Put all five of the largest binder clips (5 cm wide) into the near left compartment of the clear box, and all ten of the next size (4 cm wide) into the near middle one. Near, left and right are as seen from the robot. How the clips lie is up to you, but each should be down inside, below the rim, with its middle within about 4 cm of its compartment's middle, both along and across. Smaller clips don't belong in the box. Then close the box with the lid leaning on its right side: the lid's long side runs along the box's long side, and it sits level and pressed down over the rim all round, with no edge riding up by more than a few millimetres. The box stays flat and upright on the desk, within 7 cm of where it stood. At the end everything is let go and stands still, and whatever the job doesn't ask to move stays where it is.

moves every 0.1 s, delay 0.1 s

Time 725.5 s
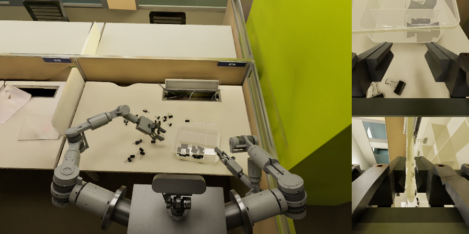C557 R568824392445518581517598490011e603759375 L483830422575564486481500402045e367751383

R507510497
R507506495
R506502493
R506501493
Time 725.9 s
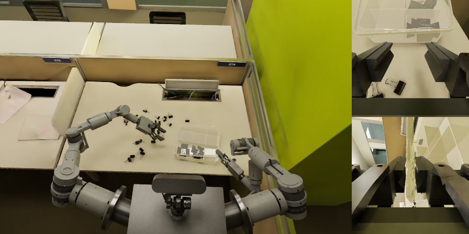C557 R571826390445518582517598490011e605763373 L483830422575564486481500402045e367751383

R507501493
R505504495502501500490
R503507497503500500490
R503509497503499500490e510510493
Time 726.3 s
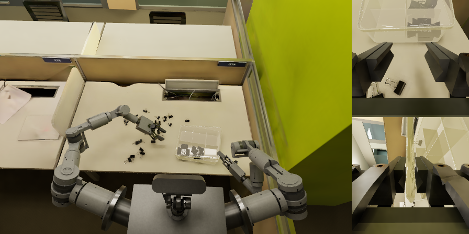C557 R573828388445516582516598492011e607766371 L483830422575564486481500402045e367751383

R503509498504499501490e512511492
R503511499503500503490
R503513500502500504490
R503514500501500505490
